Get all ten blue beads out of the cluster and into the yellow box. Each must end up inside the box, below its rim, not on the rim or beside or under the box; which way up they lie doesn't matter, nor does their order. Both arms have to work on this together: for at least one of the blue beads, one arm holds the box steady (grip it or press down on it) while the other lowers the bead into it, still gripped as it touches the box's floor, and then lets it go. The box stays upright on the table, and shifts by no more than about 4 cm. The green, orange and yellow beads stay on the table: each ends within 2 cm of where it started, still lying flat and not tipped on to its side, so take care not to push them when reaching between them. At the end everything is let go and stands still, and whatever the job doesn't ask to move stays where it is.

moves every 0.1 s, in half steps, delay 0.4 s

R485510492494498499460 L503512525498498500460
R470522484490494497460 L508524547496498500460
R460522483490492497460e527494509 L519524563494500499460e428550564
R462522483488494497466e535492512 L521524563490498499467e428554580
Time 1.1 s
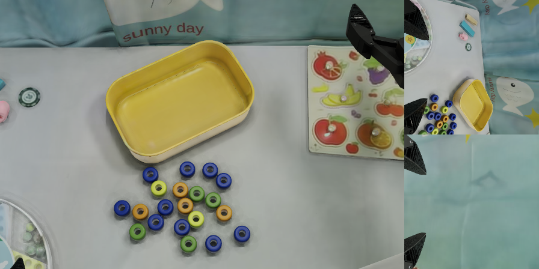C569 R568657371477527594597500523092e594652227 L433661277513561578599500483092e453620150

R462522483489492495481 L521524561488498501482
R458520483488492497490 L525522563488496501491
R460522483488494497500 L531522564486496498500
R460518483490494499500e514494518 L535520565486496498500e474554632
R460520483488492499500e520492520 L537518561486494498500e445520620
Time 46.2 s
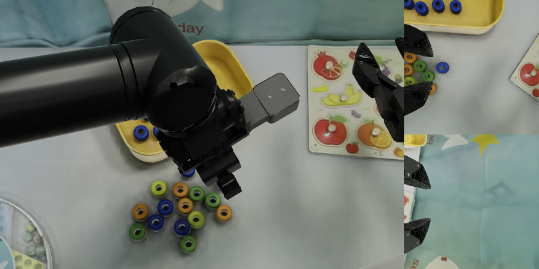C569 R566659351485534593599500516049e631634225 L508696311515599508549500413041e438593279

L505528505
L509554507
L510570501
L510572501
L508556501
L504542498
L502522500500502500476
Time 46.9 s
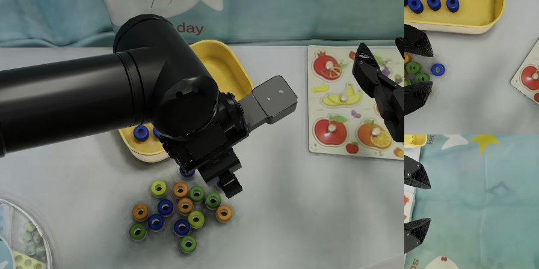C569 R566659351485534593599500516049e631634225 L509702313516598509550500413041e440596280

L500508498500502502476
L498482498500500502482
L496464498500500500493
L491438505502500498493
L485424506502500500493
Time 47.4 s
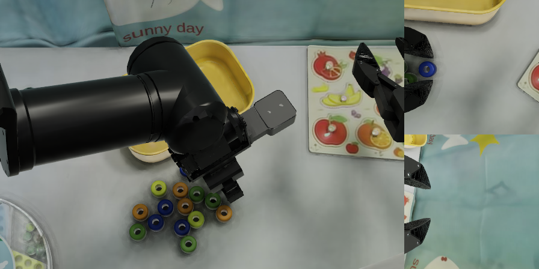C569 R566659351485534593599500516049e631634225 L511713313515598508549500413031e444601280

L475426527
L464434546
L474462535
L490486515
hold
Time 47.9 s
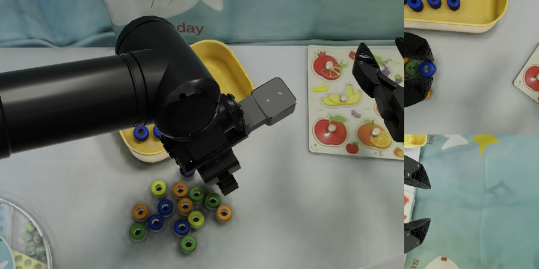C569 R566659351485534593599500516049e631634225 L508701313515599508550499413025e440596280

hold
L482500518504500500490
L465498538510498501490
L454498549514494504490
L456498547512494503490
L456500547512496501490
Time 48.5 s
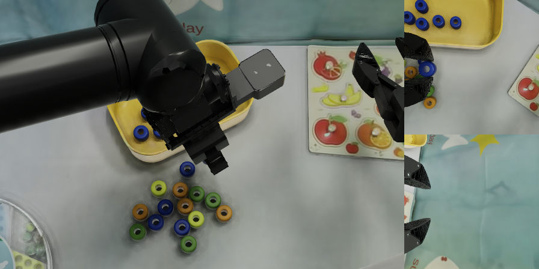C569 R566659351485534593599500516049e631634225 L504694319515598509550501413025e437590280

L456500551514496502490
L454502549512494503490
L456502549512494503490
L458508551512496503490
L462518550512496503490
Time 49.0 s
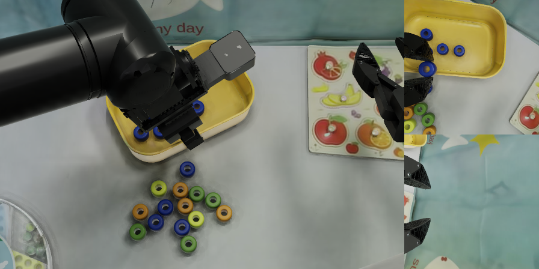C569 R566659351485534593599500516049e631634225 L493694331513597521553511416025e433589278

L470532545512494501490
L477546538512494501490
L488556531510496503490
L499560526510496503490
L504552519506498503490
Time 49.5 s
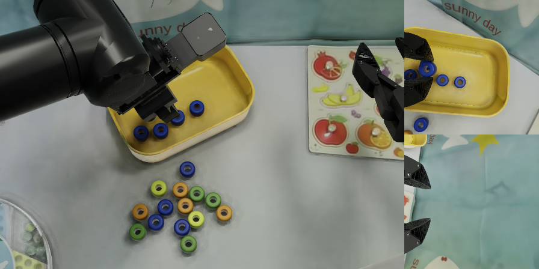C569 R566659351485534593599500516049e631634225 L483696345510594532556522420025e431590276

L501542510
L501526508
L499516506
L502508502500500500514
L500504500500500500510
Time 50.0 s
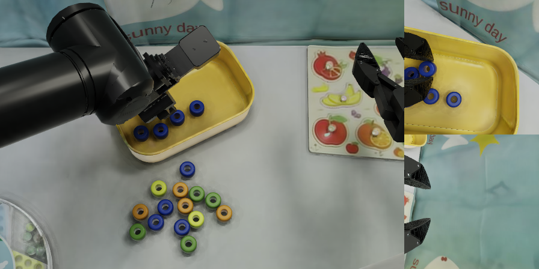C569 R566659351485534593599500516049e631634225 L481708352507591540558529424025e435598277

L500502500500500500507
hold
hold
hold
hold
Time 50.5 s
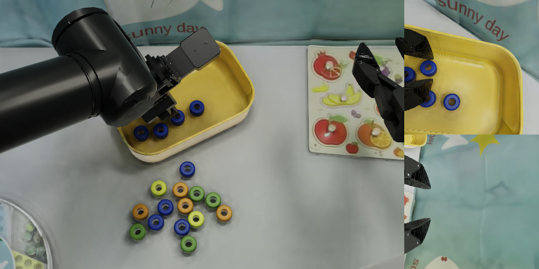C569 R566659351485534593599500516049e631634225 L481711353507591540558529424033e437600277

L499474488
L497446475
L502422464
L508414453
L517428446500502498509
L523442446502502498509
L516468468502502498506
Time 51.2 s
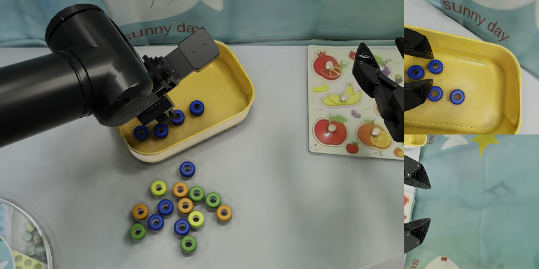C569 R566659351485534593599500516049e631634225 L481705349506592539558529424034e433597276

L507488491
L498496502
L500496502
L502496502
hold
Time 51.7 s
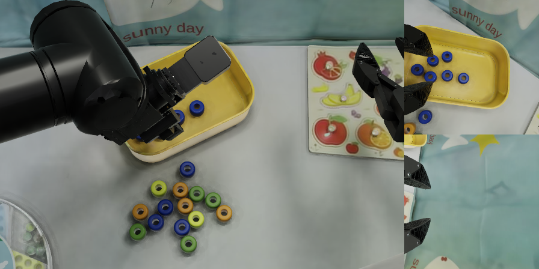C569 R566659351485534593599500516049e631634225 L484692338507591540558529424041e425591272

hold
hold
hold
L504500498498498498500e502500500
L521502492499492492500e502504500
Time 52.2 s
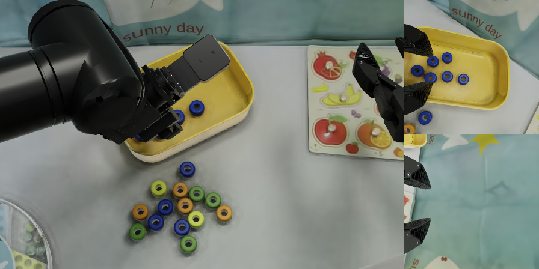C569 R566659351485534593599500516049e631634225 L484692338507591540558529424041e425591272

L540504489500486486500e502512498
L552508482498478480500e502518496
L559508479495470475500e500522496
L553508476493462475500e501524494
L541508477491454477500e501526492
L526512471486448480500e499528492
L510518465482446486500e499528490
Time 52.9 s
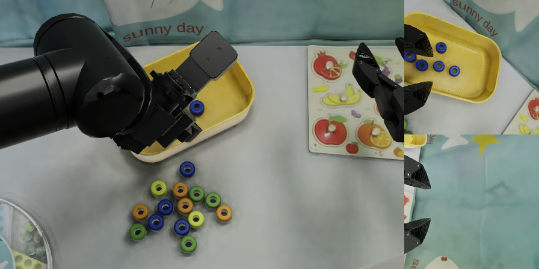C569 R566659351485534593599500516049e631634225 L492692336513590541571521432041e425593272

L495524457477446491500e501528490
L484526452474448497500e501526490
L478526447474452501500e501522492
L480522449475460503500e501518492
L483518456481472504500e501514494
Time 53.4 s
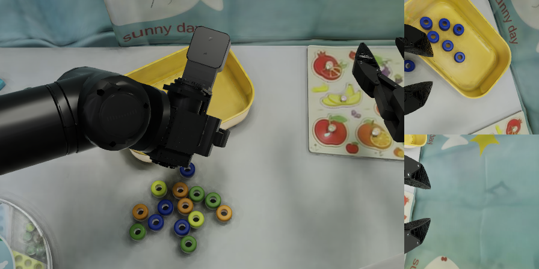C569 R566659351485534593599500516049e631634225 L499694329511593536596500471041e425600270

L491512473488484503500e500510496
L496506485494494501500e500504498
L498504498
hold
hold
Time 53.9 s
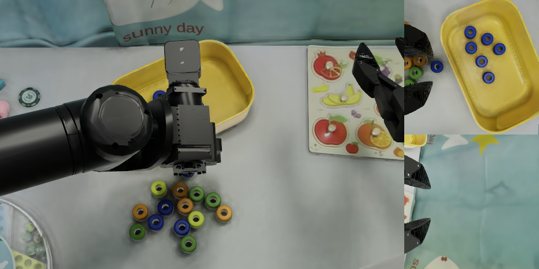C569 R566659351485534593599500516049e631634225 L495699317499598519600500506041e425604268

hold
L498522502
L497542506
L493554505
L493554505
L496546503
L498540502
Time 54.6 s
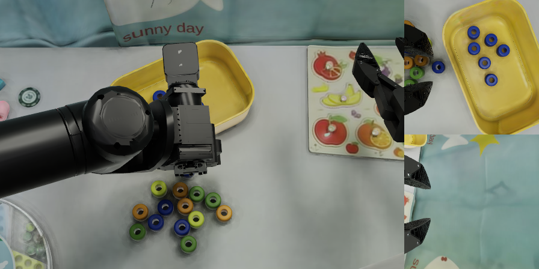C569 R566659351485534593599500516049e631634225 L494702317499598518600499508041e426605269

L498522500500500500476
L496508498500500500476
L498482496500500500482
L501464494500500500493
L502440498500500500493
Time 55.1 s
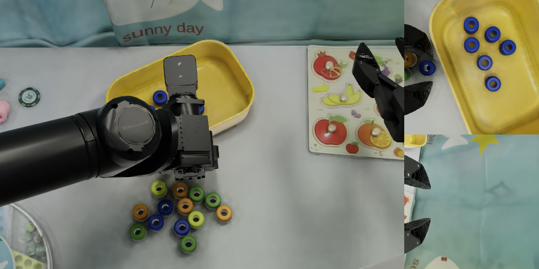C569 R566659351485534593599500516049e631634225 L494712319499598517600500508039e430609269

L500428500500500500493
L495428524
L489434545
L490460537
L494484517
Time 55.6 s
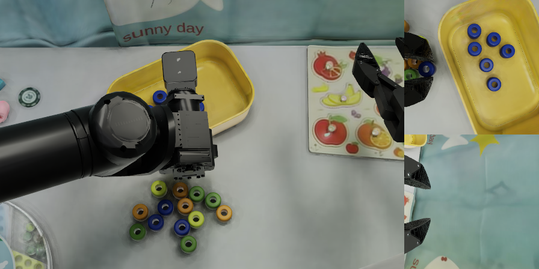C569 R566659351485534593599500516049e631634225 L493705317498599516600501509025e428606269

hold
hold
hold
L505500523496490500490
L512500548490480497490
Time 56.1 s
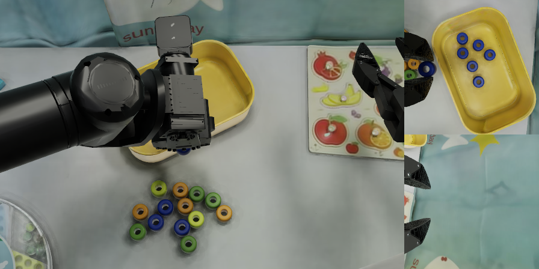C569 R566659351485534593599500516049e631634225 L492694323499599517600500509025e427601271

L518504565490476497490
L516510566490476497490
L514526552488476497490
L511540546488474497490
L507556525490476499490
L503562510490478499490
L502552500492488499490
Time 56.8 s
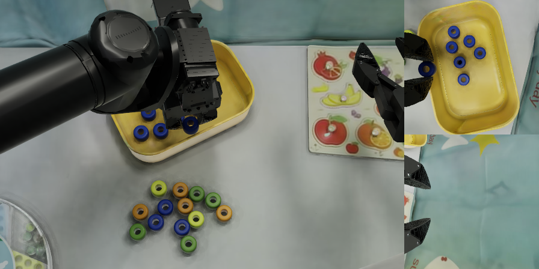C569 R566659351485534593599500516049e631634225 L495696334499600508597499526025e438603276

L498540500
L500526498
L498520498
L500510498500500500514
L500504498500500500510
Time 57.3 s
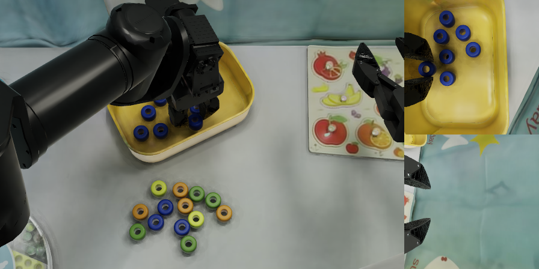C569 R566659351485534593599500516049e631634225 L497709339500600500591500542025e451608279

L500502500500500500507
hold
hold
hold
hold
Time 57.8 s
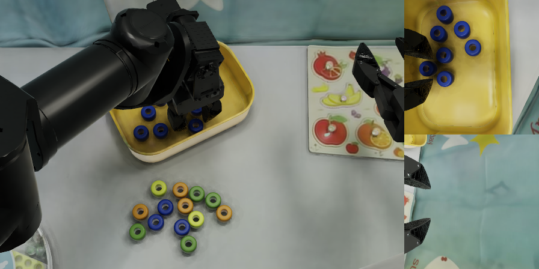C569 R566659351485534593599500516049e631634225 L497711339500600500591500542033e454609279

L500478500
L500454500
L499430494
L496422485
L491434471
L490446463
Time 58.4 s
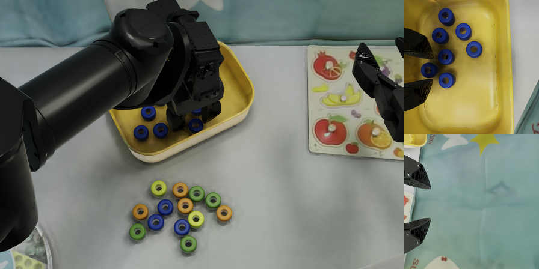C569 R566659351485534593599500516049e631634225 L496710338499600499591501541034e451608279

L493472475
L498488496
L500496502
L502496502
L502496502
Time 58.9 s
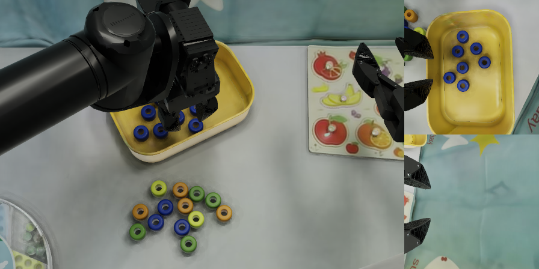C569 R566659351485534593599500516049e631634225 L494695332500600499591501542034e438603276

L500496502
hold
hold
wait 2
L494506485504514500500
L490512469506530499500
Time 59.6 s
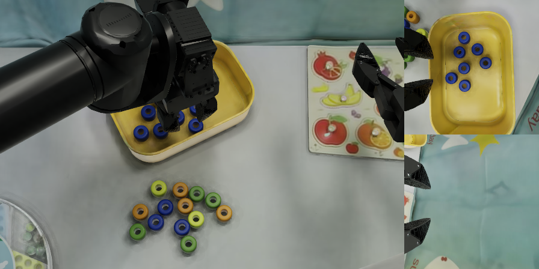C569 R566659351485534593599500516049e631634225 L494694332500600499591500542034e436603276

L485518458504536500500
L483518458506536501500
L485518458506536501500
L483518458504534500500
L485516458504534500500
L483516458506536501500
L485518458506536499500
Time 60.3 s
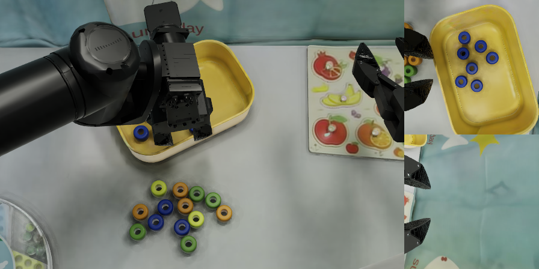C569 R566659351485534593599500516049e631634225 L492697324501600505599498516034e430602273

L485518456504536498500
L485518456504536500500
L485516458506534501500
L489510473502520500500
L491510475500518500500
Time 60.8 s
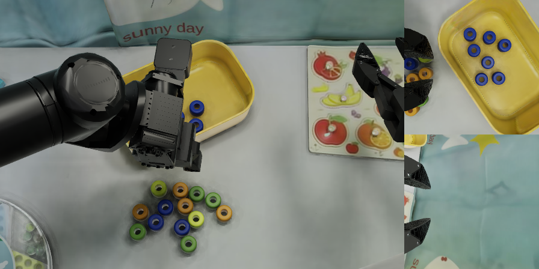C569 R566659351485534593599500516049e631634225 L488701315504599510599497483034e424601269

L491510475504522500500
L489512471504520500500
L494508479500512500500
L494508481500510500500
L494508485502512500500
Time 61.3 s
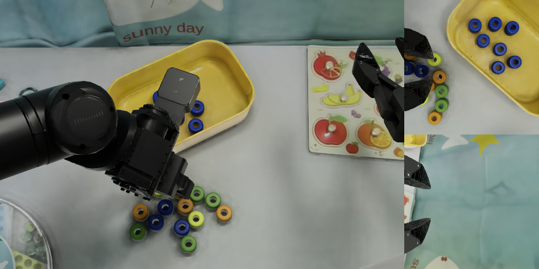C569 R566659351485534593599500516049e631634225 L486704307507599513592498460034e420600266

L494508481500512502500
L496508483500510502500
L496506485500510500500
L495506487500508500500
L493506487500508500500
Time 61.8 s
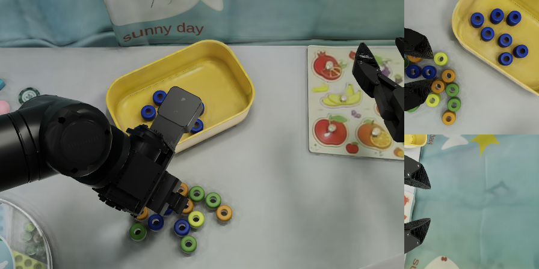C569 R566659351485534593599500516049e631634225 L484705303509599514586500449034e417600263

L497504490500508500500
L497504494
L498502496
L498502496
L498502498
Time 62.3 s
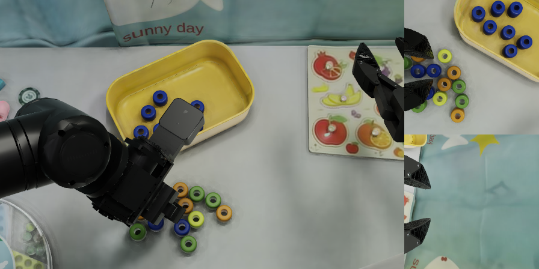C569 R566659351485534593599500516049e631634225 L484706301510598514582500443034e416600263

L496502498
hold
hold
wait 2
L504508498
L506516499
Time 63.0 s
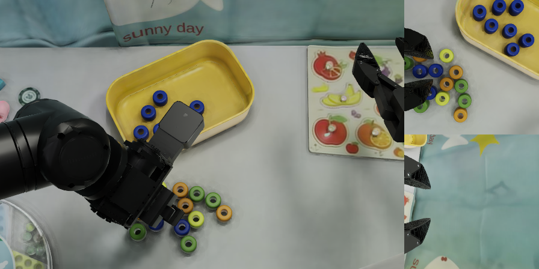C569 R566659351485534593599500516049e631634225 L483706300510598514581500442034e416600263

L506524499
L504528500
L504526502
L504524500
L502512500500498500484
L500504498500498500484
L502482504500500500488
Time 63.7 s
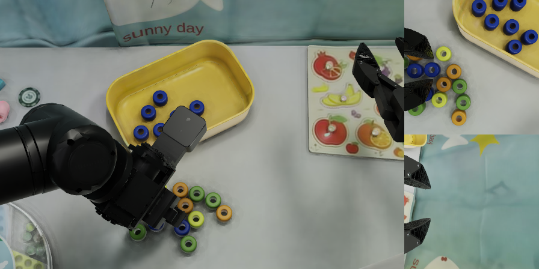C569 R566659351485534593599500516049e631634225 L484711301510598514581500442034e418601263

L503464506500500500493
L502438518500500498493
L499424524500500498493
L500426552
L502436569
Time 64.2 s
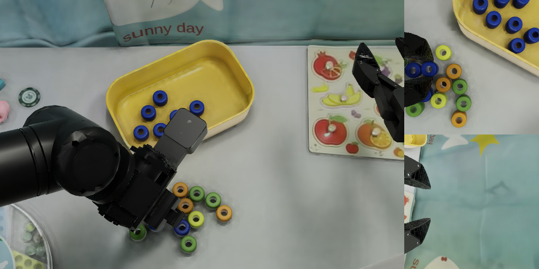C569 R566659351485534593599500516049e631634225 L484711301509599514581500442025e418601264

L502462551
L502486520
hold
hold
hold
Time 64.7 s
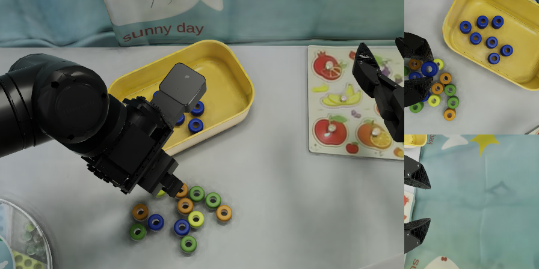C569 R566659351485534593599500516049e631634225 L484695310510599514581500442025e419594267

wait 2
L515500526504496500490
L526500553508494499490
L532498566510494499490
L530498568512492499490
L532498568512492499490
L528500566510492499490
L530498568510492499490
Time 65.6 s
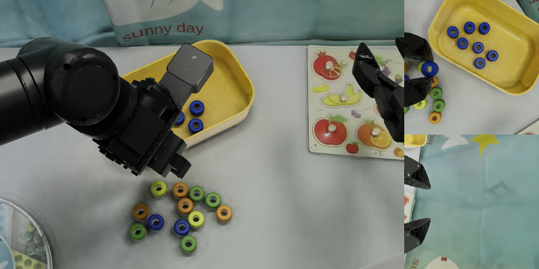C569 R566659351485534593599500516049e631634225 L487694317510598517583501444025e422594270

L530498568510492499490
L530504568510494499490
L530510566510494499490
L525524561510492499490
L521536557510492499490
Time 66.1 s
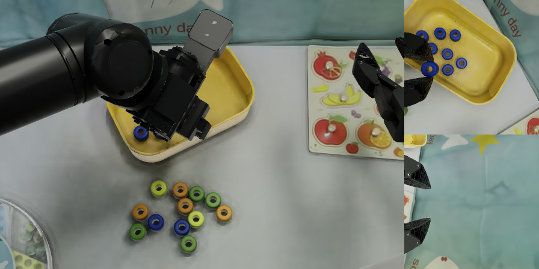C569 R566659351485534593599500516049e631634225 L495694334509596527587506450025e432595276

L513552544510492501490
L508560535510492499490
L503558523504496500490
L500550518
L502530516
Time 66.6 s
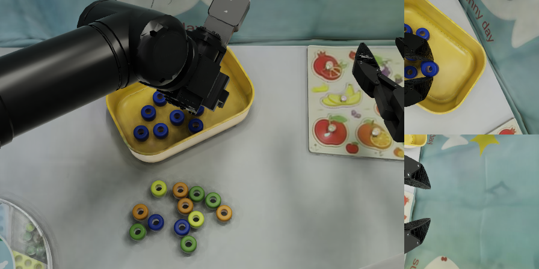C569 R566659351485534593599500516049e631634225 L502700350508593537590510457025e444599280

L499518508
L497508506502498500514
L498502504502500500510
L498500502500500500507
hold
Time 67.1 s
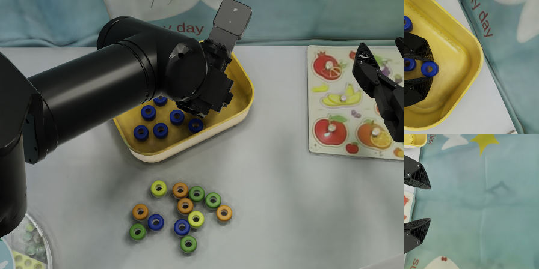C569 R566659351485534593599500516049e631634225 L503711355507592539591511459025e452605280

hold
hold
hold
L497476490
L496450479
